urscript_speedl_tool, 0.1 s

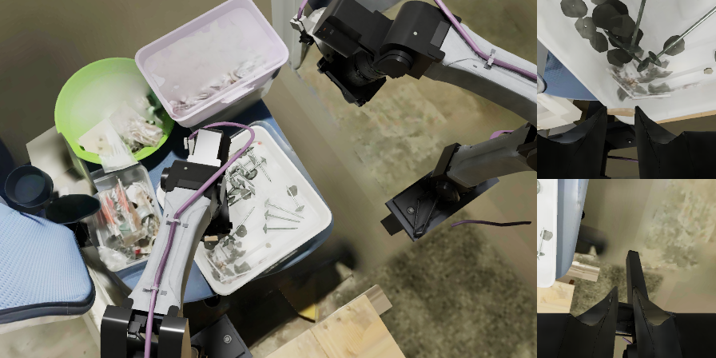R 143 803 353, -24 94 24, 65 -3 76, 14. L -110 928 123, -5 100 -1, 99 6 11, 25. Camera 1022, 0 97 24, 100 0 0

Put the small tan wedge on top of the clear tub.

speedl(in_tool([0.000, 0.000, 0.000, 0.00, 0.00, 0.00]), a=5) # right
rq_move(215) # right
speedl(in_tool([-0.008, -0.124, 0.005, 0.05, 0.09, 0.72]), a=5) # left
rq_move(199) # left
